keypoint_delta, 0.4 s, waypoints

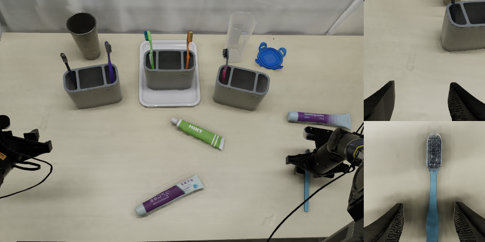R 403 866 253, 0 100 -1, 99 0 -17, 50. L -333 683 276, -6 69 72, 100 0 9, 50. Camera 879, 4 90 42, 100 -5 0

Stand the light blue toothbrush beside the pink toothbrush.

R500497492496500503506500503 L500501501504502499495502498
